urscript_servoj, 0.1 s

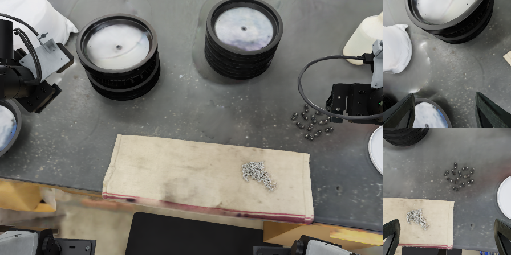R joints -13 77 98 -84 -7 -11, 275 -343 308, 47 2 -88, -1 -100 -2, 98. L joints -3 76 82 -61 0 43, 331 284 266, 57 -3 -82, -59 -70 -39, 63. Camera -33 -28 840, 42 0 -91, 4 -100 2
servoj([-0.2279, 1.3449, 1.7098, -1.4657, -0.1236, -0.1838]) # right
rq_move(0) # right
servoj([-0.0529, 1.3242, 1.4316, -1.0668, -0.0009, 0.7523]) # left
rq_move(92) # left

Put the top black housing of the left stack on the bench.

servoj([-0.1106, 1.3437, 1.3976, -0.9874, -0.0276, 0.9598]) # left
rq_move(108) # left
